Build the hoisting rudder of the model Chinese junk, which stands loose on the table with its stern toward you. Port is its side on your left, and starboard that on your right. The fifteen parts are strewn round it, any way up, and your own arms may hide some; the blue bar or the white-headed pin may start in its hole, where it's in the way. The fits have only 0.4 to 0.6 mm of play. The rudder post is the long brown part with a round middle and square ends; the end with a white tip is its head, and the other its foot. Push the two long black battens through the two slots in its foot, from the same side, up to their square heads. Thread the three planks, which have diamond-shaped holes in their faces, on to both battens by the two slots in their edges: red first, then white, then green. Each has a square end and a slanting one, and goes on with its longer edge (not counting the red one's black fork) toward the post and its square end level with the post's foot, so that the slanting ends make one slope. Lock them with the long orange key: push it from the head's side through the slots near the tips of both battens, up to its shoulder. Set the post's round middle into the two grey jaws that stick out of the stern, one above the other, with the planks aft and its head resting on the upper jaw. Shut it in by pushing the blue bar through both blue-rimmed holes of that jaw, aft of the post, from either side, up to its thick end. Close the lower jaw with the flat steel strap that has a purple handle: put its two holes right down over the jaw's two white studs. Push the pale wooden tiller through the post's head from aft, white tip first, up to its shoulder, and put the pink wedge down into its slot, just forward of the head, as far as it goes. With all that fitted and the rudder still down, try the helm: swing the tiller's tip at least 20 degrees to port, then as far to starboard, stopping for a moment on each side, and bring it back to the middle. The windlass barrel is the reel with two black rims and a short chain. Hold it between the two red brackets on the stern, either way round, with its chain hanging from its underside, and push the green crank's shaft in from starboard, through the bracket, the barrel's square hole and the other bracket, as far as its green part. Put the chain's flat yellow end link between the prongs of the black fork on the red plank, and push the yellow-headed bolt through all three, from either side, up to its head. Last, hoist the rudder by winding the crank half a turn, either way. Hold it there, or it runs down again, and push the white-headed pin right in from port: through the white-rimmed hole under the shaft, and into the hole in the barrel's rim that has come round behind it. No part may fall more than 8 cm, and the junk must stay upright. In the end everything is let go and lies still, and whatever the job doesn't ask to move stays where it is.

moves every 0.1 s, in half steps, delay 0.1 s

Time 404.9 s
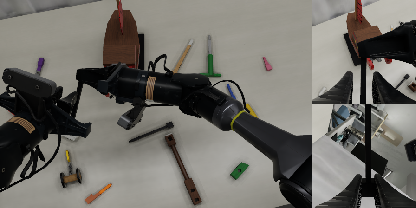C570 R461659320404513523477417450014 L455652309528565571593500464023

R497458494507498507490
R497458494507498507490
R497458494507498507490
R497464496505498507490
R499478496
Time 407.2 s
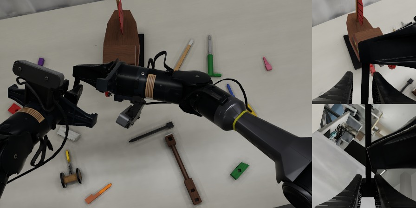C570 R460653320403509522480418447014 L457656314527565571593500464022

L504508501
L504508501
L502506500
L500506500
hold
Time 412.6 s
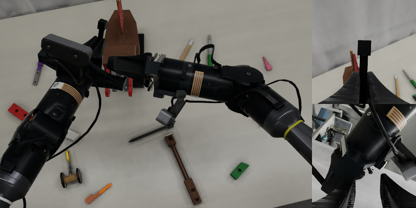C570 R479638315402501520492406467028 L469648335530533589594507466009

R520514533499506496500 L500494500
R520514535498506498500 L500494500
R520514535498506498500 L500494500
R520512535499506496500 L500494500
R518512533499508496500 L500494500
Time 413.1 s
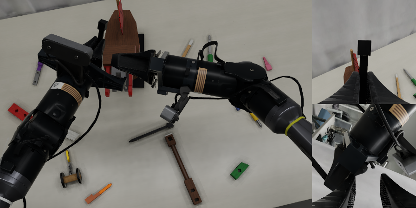C570 R481638318402501520492406467028 L469648335530533589594508466009

R520512535499508496500 L500496500
R522512535499506496500
R520512535498506498500
R522512531498506498500
R525512527499508496500
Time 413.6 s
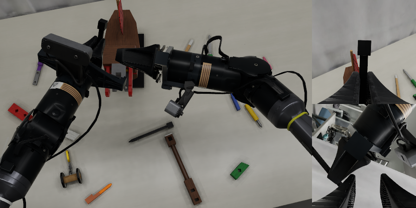C570 R483638320402501520492406467028 L469648335530533590594507466009

R527512526499508496500
R529514524499508496500
R531512522498506498500
R528512520498506498500
R528510518499506496500
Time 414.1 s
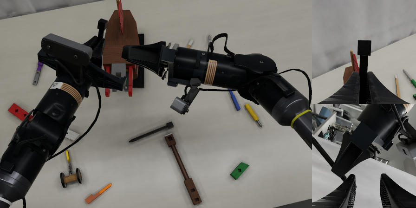C570 R486638321402501520492406467028 L469648334530533590594507466009

R530510518499506496500
R532510518499506496500
R534508517498508498500
R532508516498508498500
R528508516499506496500
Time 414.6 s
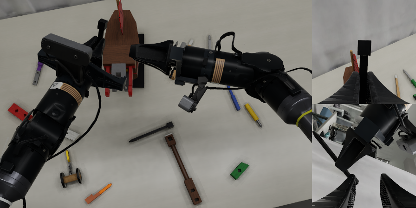C570 R489639322402501520492406468028 L469648334530533590594507466009

R522508517499506496500
R518508515498506498500
R516506516500508498500
R516506516500508498500
R516506516500508498500
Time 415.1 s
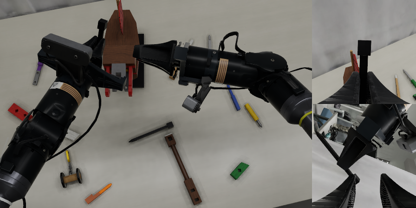C570 R490639322402502520492406468028 L469648334530533590594507466009

R512504514500506498500
R509504511
R505502509
R503502504
hold
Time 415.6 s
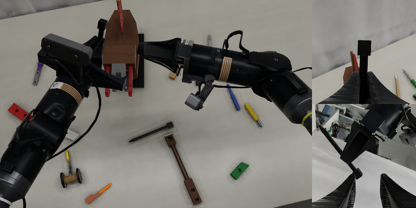C570 R492639324403503522490406468028 L469648334530533590594507466009

hold
hold
R514484502494504501500 L495482495500498502492
R527466506489508505500 L489464490
R551466499462516509506 L487492490484494502492
R568474493440524514506 L491532493467494502492
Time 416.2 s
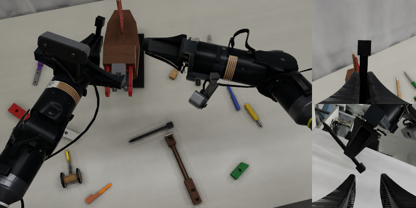C570 R496635324404502527491404474031 L468643334528533590594508468009

R574494488423528520507 L508570489452502498492
R575510486418530523505 L526592483446512495492
R571526485418532527505 L552590477447526491492
R569532485417532529500 L568580471450534485492
R564538486421534534500 L587552467461542477492
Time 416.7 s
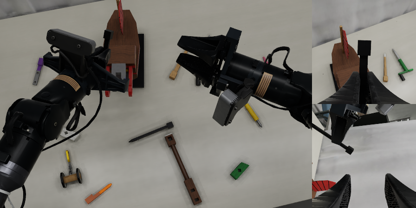C570 R512637320411507546507404529040 L474656330538557573591491459009

R562540488422534538500 L600530463468546469492
R549540494430532537500 L610494464481552459492
R540538499437530536500 L614468463490554452492
R519530509452524528500 L600448465500546456492
R500524516465518522500 L587438467506538458492
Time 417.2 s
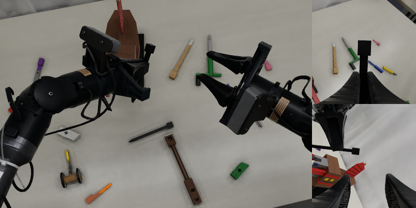C570 R522645318422514561537431563040 L495654324573549548567464435009

R501490520482516518500 L564450470504526470492
R509460521490516517500 L548462472503518480492
R527430542488528527500 L531484478499512490492
R541400558487540539500 L520498483497510496492
R550398567480548548493 L512504485496508497492
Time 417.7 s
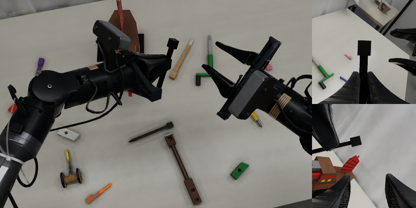C570 R526638325432510573557445561040 L503645322582536544556458429009

R554406568473552555493 L512504487496508499492
R547434557460550557492 L510506487496508499492
R538458545452544558495 L510506487496506499492
R518492529448540560495 L509508491496506499492
R504504517463524537500 L507506495
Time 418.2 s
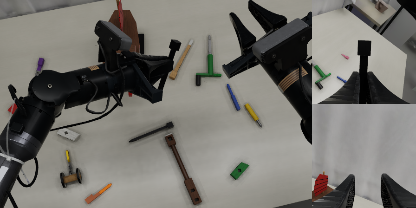C570 R535624335459510590590488542028 L504645321583536542554457428009

R498508512476506515500 L502506498
R491514509467504522500
R470524496449500532500
R450538481432498543500
R423548457422490544500
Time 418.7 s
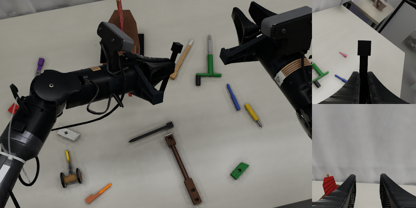C570 R533628334462528588592519534027 L504646320584536540554456428009

R405550443422484540500
R401544440433482531500
R403538443442480527500
R420530463459484519500
R434524481474488513500
